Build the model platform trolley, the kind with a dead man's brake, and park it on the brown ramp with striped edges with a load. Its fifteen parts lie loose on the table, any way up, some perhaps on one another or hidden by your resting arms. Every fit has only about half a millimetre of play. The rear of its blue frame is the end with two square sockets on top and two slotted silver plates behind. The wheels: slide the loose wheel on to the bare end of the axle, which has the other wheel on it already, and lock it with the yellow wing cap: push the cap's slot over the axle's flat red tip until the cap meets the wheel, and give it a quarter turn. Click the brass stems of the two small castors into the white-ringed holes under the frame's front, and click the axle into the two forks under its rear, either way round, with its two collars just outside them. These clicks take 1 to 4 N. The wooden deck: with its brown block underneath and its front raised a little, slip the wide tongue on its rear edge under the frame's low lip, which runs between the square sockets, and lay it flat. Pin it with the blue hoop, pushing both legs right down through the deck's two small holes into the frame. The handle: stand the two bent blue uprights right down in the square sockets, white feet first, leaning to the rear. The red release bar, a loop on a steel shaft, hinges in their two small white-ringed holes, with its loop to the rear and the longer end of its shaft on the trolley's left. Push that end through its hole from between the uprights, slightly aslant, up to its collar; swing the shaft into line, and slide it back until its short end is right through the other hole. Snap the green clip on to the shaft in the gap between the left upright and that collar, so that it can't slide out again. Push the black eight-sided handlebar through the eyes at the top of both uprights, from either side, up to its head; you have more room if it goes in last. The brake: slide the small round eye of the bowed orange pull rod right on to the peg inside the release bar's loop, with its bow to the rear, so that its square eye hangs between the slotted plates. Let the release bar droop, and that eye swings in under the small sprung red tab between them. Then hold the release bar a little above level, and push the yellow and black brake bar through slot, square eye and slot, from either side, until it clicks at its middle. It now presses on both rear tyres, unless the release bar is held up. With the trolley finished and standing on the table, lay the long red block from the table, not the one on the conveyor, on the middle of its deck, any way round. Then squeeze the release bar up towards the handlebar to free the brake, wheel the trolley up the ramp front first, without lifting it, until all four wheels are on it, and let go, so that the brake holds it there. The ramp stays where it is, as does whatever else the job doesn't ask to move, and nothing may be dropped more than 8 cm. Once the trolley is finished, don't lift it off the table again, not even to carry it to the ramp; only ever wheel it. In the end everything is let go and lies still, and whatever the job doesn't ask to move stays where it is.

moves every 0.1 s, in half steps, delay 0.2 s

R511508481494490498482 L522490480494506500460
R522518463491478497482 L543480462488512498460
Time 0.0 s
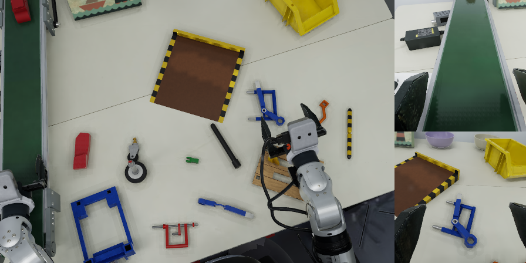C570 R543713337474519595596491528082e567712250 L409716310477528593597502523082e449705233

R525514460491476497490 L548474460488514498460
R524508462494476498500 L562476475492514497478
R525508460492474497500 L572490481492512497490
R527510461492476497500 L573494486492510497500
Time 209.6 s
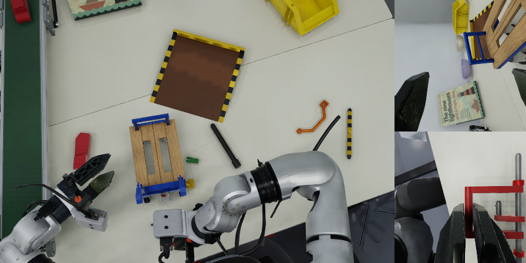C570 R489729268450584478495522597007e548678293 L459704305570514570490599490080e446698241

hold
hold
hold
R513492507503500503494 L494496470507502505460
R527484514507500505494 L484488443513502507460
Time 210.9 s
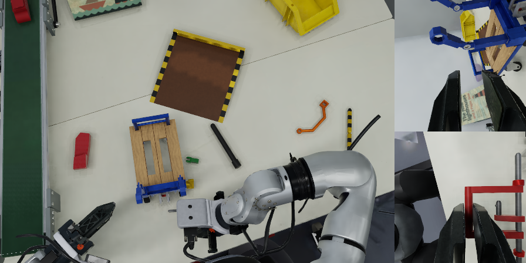C570 R499722275445582487495513599007e562672291 L463704284573507568483598508020e448705221

R500472517527494520494 L543512486516490508500
R494476517526496518494 L545516486513492507500
R495484513517498512494 L529514489506494506500e532514475
R481494506514500509494e492518504 L529516491504498506500e523508476
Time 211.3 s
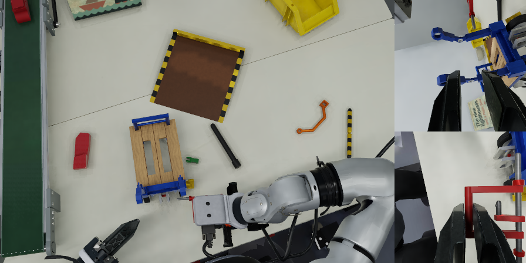C570 R502717280436577499492495600007e570669288 L474706278571501570479596519020e459713214

R473500503512500508494e481528510 L527516497503496503500
R471502503513500507494 L521510507506492500500
R480502508513502505494 L512508508504490501500
R483504507511502504494 L509508505504490501500e512498479
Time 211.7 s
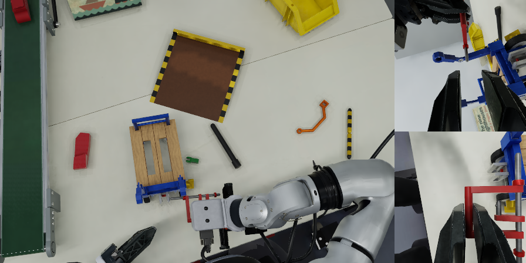C570 R498716279432573502491488599007e568672288 L481709276574502568477595523020e464715211

R487506506509502503494 L510508501502492501500e506494470
R487504506508502503494 L504504512504488499500
R488504504508502503494 L493494525510482497500
R488504504508500503494 L491496524510480497500
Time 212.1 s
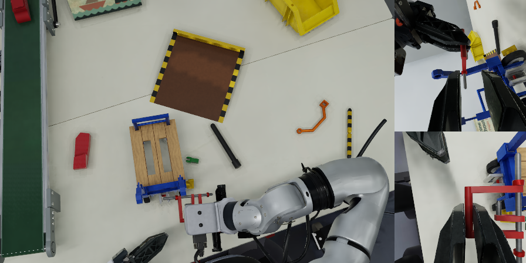C570 R495716280430571506492483598007e565674290 L486712273576504564476594522020e466715209

R492504506508500503494 L488496523507480498500e495490473
R495504507 L483494524507480498500e490488475
R499502504 L480488527510482497500
L479480529513482494500
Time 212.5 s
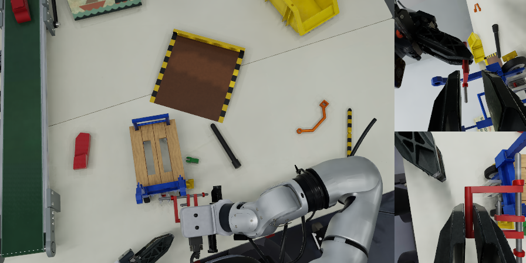C570 R493716280428569508492480598007e564675290 L487714272576506564474594521020e467715208

R501504503 L476488525510480497500
L476490525507480498500
L479490522507482498500
L483490517506486500500
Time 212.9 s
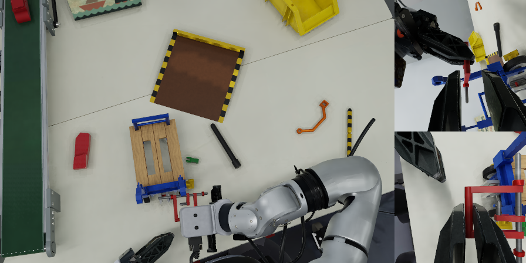C570 R493716280428569509492479597007e564675290 L487712274575503566476594523020e466714206

L487492512504490499500
L493494508
L496498505
L497498501
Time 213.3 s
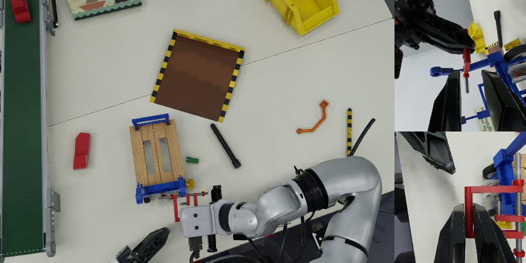C570 R493716280429569509492479597007e564675290 L485711276571501570474594524020e467714206

hold
hold
hold
hold
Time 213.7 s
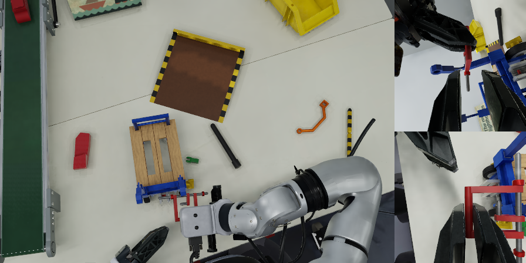C570 R493716280428569509492479597007e564675290 L485711276571501571475594524020e467715206

L510502508
L520502516501498498500
L526500518
L519502511e503500497
L516502510e495498496
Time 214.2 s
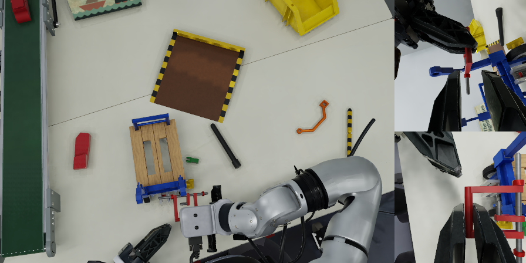C570 R493716280428569509492479597007e564675290 L487711278570500571476594524020e468715207

L515502512
L514498514501498498500
L514498514
L515498512
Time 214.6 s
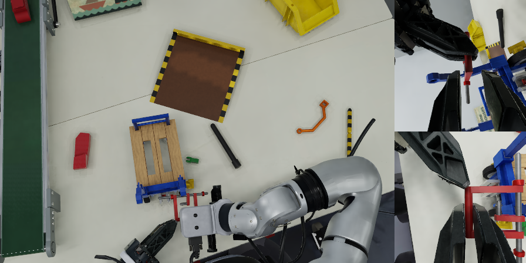C570 R493716280428569509492479597007e564675290 L489712280570501572475594523020e468715207

L515498512
L510500508
L506500502
L504500501502502501480
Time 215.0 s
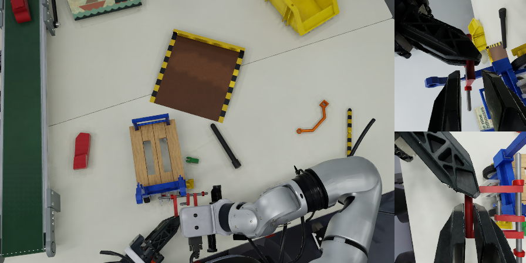C570 R493716280428569509492479597007e564675290 L491711282569500572475594524020e469716208

L504500501502502501480
L504500501500502500493
L504500499500502500494
L503498499500500500494
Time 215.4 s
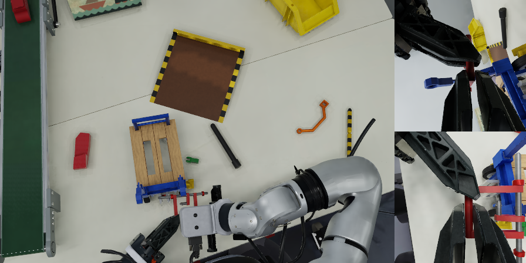C570 R493716280428569509492479597007e564675290 L491712282569501572474594524007e469716209

L503498499500500500494
hold
hold
hold
hold
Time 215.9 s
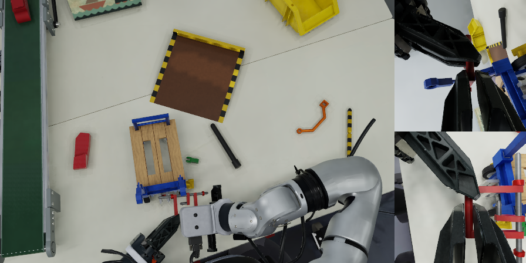C570 R493716280428569509492479597007e564675290 L491712282569501572474594523007e469716209

R501500498500500500517
R500500500500500500517
R500500500500500500512
hold
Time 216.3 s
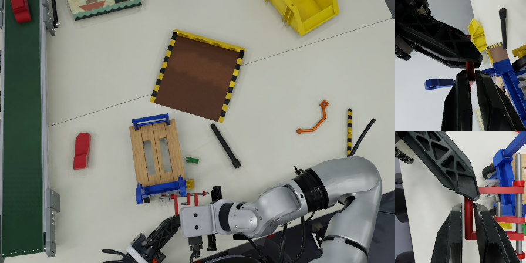C570 R493716280428569509492479597021e564675290 L492711282570501572475594524007e470716209

hold
hold
R513490498
R527478497
R534468493
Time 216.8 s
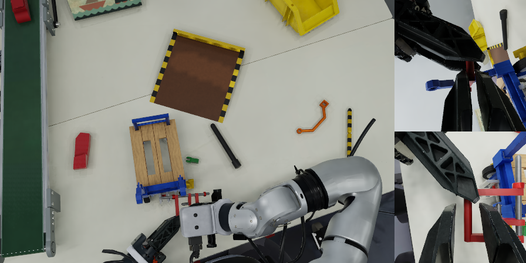C570 R493716280428569510492479597022e565674290 L492711282570501572475594524007e470716209

R532464492
R539466510496496505511 L490500499498506493494
R549470530492494510511 L481496493496512488494
R543472541495494513506 L480496491496514486494
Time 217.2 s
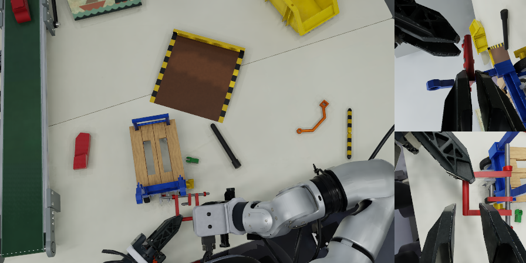C570 R501711280429570508492481598027e573669285 L491711282570500572476594524007e468716209

R531474549494488517500 L479494488495516483494
R527476561490486522500 L477492488496518482494e452480509
R523484559493490519500 L480492491495514483494e456478505
R498494559493490521500 L479490518498508489494
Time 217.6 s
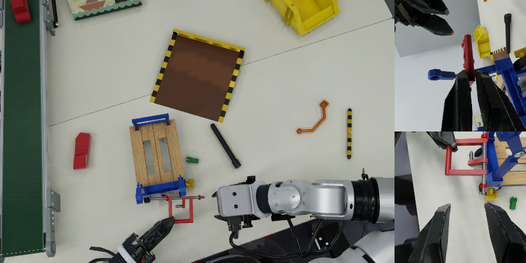C570 R508709286425566502491488599033e583665277 L488710280575496566485596524007e464715211

R479508552488488521500 L477484541500502494494
R481514546488494517500 L477488541
R484516533493498508500 L486498521
R479514516494498504500 L494502506
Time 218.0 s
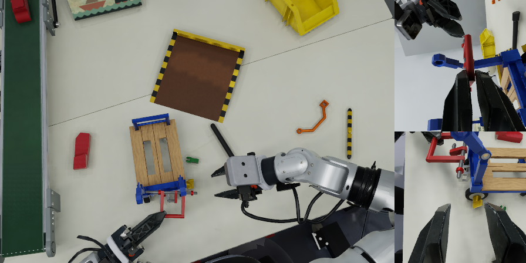C570 R506709296416554491486495599033e582669277 L484708285578491562492597524007e457712215

R475512510496498505500 Le489490496
R480510510 Le487490495
R484508509499500502500
R484506509 L501496503
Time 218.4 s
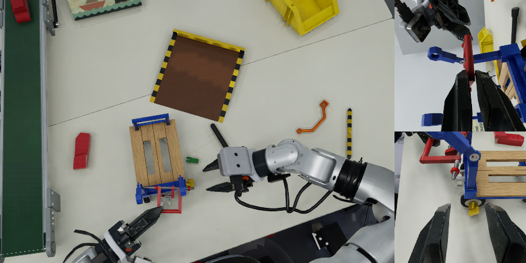C570 R502712298415551487484499599033e579674281 L483709285578493562492597522007e455711217

R486504510499500502500
R487504508
R487504508501500503500
R489500507
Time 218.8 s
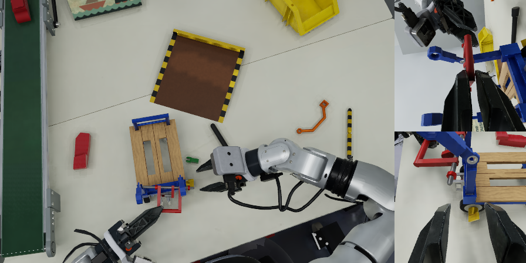C570 R499714298414550486484500599033e577677282 L483708285578492562492597523007e455711216

R494496506
R498494506
R499494504
R499492504
